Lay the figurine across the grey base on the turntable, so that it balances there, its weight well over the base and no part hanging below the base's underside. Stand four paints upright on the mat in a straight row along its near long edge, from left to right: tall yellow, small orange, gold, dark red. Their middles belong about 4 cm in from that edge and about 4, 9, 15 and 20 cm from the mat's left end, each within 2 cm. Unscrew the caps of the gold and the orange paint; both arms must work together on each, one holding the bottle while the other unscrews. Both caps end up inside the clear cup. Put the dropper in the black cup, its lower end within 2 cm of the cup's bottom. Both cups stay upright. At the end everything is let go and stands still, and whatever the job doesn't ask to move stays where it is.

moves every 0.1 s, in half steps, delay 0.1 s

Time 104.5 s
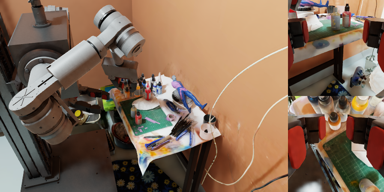C538 R471701523507588547598504478050e470562415 L437709498596509472472504404106e350671587

R502524512
R502522512
R501514504
R500504500500500500506
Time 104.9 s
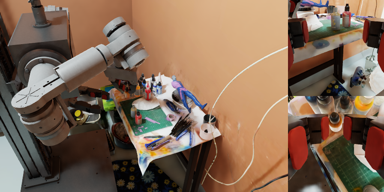C538 R471706525507588547597504478040e475570416 L437709498596509472472504404106e350671587

R500500500500502500506
hold
hold
hold
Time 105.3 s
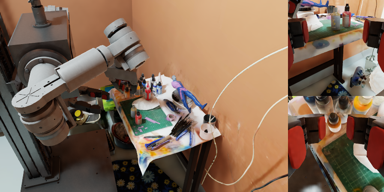C538 R472706525508588547597503477043e476571416 L437709498596509472472504404106e350671587

hold
R500500500500500500507
R500500500500500500505
hold
